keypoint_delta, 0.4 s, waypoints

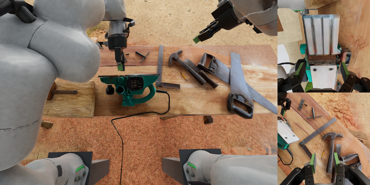R 266 421 449, -33 90 29, 67 0 74, 45. L -75 592 381, 7 51 -86, 4 86 52, 87. Camera 694, 2 91 40, 100 -2 0

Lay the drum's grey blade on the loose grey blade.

R500500500503500503497500496 L504513474497505503497498498
